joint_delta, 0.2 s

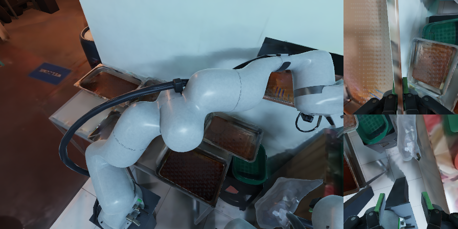R joints -16 -68 -26 -170 -20 114 -5, 225 -425 382, 22 0 -98, -25 -97 -6, 63. L joints -32 36 -28 -67 48 112 20, 591 -288 471, 54 5 -84, -84 -7 -54, 11. Camera -90 -27 1066, 53 28 -80, 46 -89 0

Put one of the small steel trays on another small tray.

R500500500500500500500501 L492499507513509503504490
